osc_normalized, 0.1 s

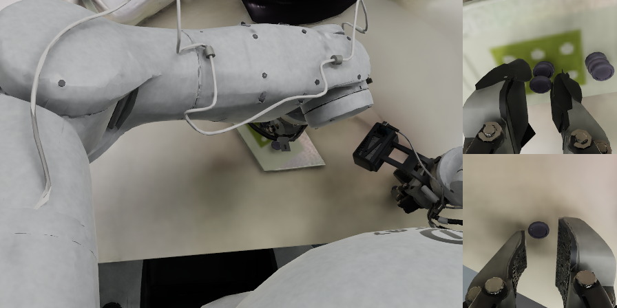R 199 -260 17, 0 0 -100, 77 -64 0, 19. L 306 -31 37, 0 -1 -100, -94 -35 0, 12. Camera 139 196 842, 14 -20 -97, -3 -98 20

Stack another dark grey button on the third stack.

[0.001, -0.002, -0.007, 0.000, 0.000, 0.000, 0.68, 0.003, 0.001, -0.011, 0.000, 0.000, 0.000, 0.85]
